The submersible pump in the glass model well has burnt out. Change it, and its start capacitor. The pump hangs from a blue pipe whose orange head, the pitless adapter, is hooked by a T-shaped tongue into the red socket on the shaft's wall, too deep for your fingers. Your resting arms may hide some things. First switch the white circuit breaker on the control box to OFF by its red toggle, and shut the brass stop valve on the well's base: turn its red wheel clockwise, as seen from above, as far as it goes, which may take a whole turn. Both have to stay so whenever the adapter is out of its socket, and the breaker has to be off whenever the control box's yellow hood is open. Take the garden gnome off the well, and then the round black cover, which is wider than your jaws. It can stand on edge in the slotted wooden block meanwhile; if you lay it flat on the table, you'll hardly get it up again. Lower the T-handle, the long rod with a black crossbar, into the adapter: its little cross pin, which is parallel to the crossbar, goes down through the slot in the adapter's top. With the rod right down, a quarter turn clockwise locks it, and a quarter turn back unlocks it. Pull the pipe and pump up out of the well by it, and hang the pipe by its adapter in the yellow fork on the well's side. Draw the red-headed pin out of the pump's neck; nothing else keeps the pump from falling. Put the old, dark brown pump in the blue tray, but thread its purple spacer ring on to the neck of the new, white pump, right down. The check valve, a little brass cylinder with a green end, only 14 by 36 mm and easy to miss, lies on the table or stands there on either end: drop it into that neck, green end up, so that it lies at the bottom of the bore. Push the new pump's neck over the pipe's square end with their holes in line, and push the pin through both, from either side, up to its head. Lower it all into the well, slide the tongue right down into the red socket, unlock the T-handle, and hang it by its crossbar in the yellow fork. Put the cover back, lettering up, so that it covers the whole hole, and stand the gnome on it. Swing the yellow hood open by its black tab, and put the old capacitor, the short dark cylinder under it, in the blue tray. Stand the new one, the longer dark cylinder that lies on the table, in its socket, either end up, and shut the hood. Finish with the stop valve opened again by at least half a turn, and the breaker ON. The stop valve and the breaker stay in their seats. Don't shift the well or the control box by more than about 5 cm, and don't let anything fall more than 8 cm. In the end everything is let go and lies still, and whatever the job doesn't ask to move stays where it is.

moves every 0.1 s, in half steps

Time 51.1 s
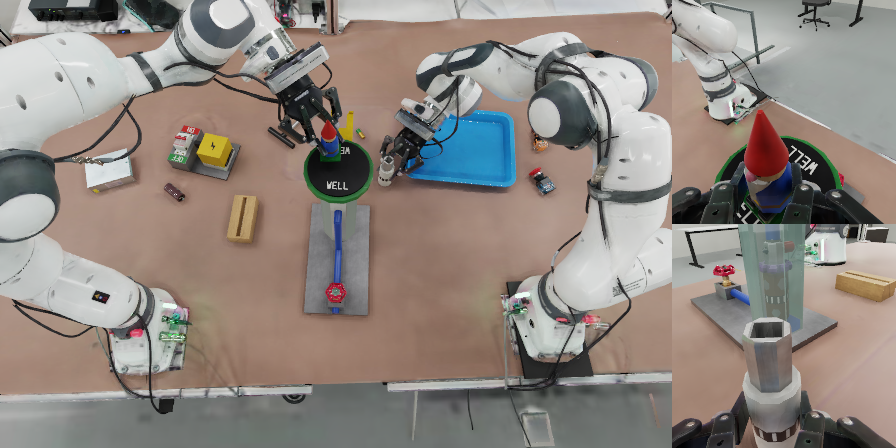C568 R530769396441547434426500567040e608648369 L494677364555556438425501434035e384615316

R498504504e514500507 L429474535500496506490
R500504504 L425478535502496506490
R506504502 L414480543504496504490
R506506500 L427482533504498504490
R506506498 L423486533506498506490
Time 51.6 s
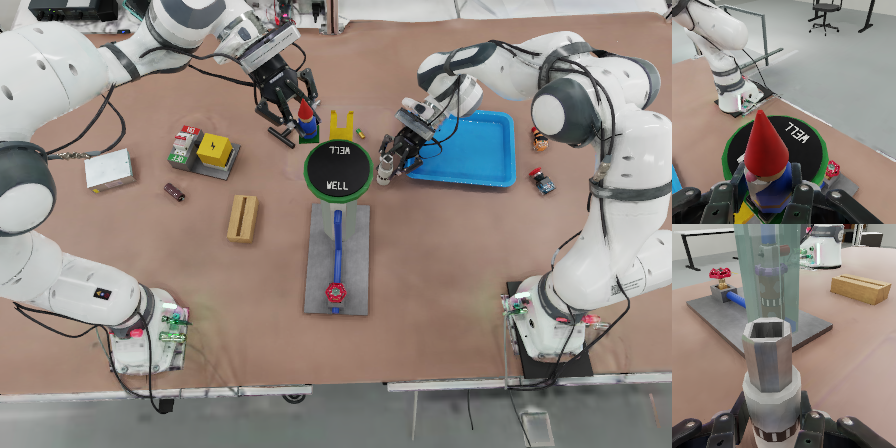C568 R529769397439545435427499568040e610649370 L483675374559554440428500430035e381615317

R506506498504496496490 L419488535506500508490
R506508498504496496490 L410490541506498508490
R506508498504498496490 L425490531506500508490
R506506498 L427508529506498506490
R506506496 L429526527506498508490
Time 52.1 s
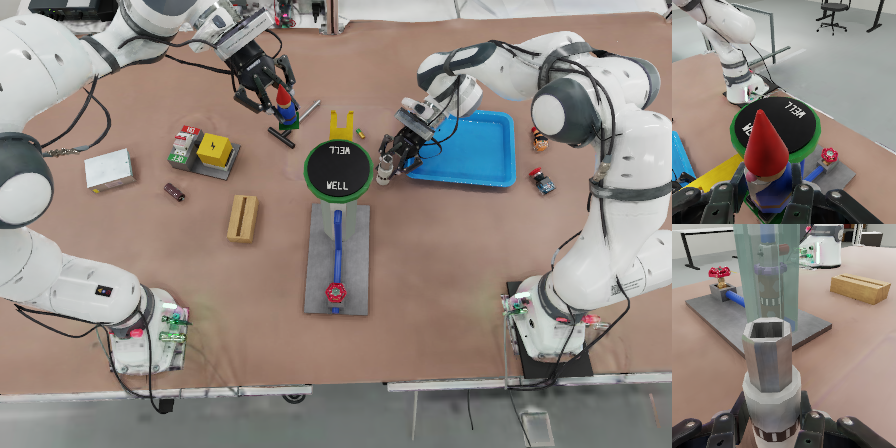C568 R529769397439546435427499568040e610649370 L473676382561554443431501427035e379615317

R506506496 L427542529504496508490
R506506496e512498504 L439568520504496508490
R508506496e512498504 L456586510504496506490
R510506494 L472600503504496506490
R514508495500496494490 L482578497504498508490
